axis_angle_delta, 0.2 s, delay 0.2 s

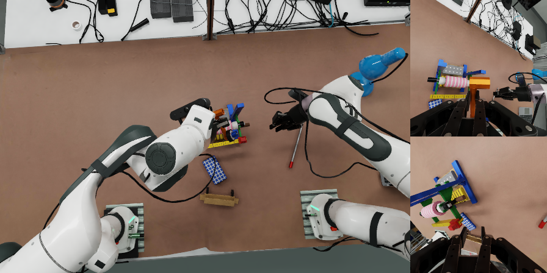R 391 -247 236, -23 50 -83, -33 -84 -42, 33. L 388 17 453, 38 -41 -83, 17 -85 50, 14. Camera 237 72 1203, 14 -1 -99, -7 -100 0

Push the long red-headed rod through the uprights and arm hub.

right position: -3.2 -11.5 -8.2; rotation: -0.93 -0.24 -0.29 22.7; gripper: 3.2
left gripper: 0.0
